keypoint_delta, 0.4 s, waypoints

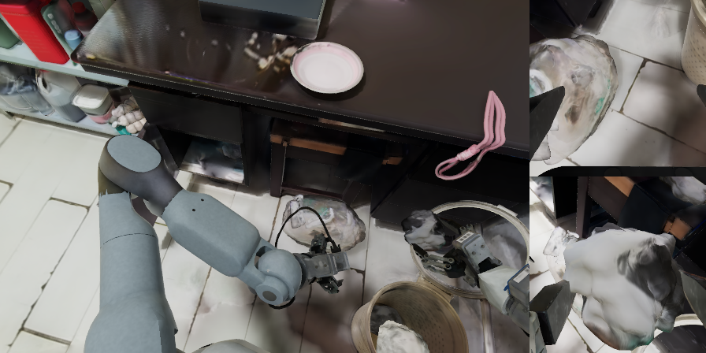R 357 630 206, -31 58 76, 79 -28 54, 80. L 201 815 181, 59 76 27, 20 19 -96, 101. Camera 1195, 0 88 48, 100 0 0

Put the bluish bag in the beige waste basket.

R500500500532489522468511479 L394509578517493548475468539
